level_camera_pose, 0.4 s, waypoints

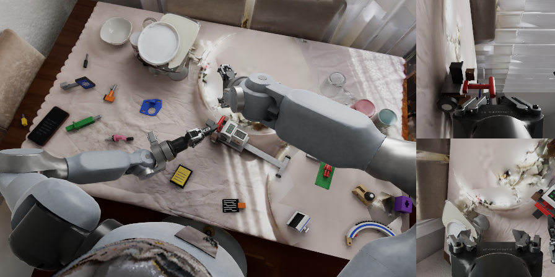R 35 747 457, -25 78 57, 3 60 -80, 81. L 28 909 380, 88 0 47, -1 -100 0, 13. Camera 1011, 0 94 35, 100 0 0
R509687364475578557503560420081 L507727345588500547499400500013

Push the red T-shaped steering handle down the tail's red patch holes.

L504728347588500547500400500000
